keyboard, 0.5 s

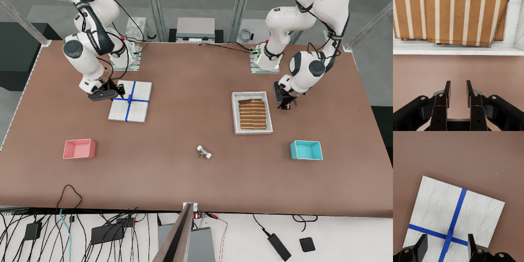R -442 831 471, 0 100 -1, -98 0 -22, 55. L 510 934 477, 2 100 2, -4 -2 100, 27. Camera 1034, 0 95 31, 100 0 0

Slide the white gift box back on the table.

L> x1
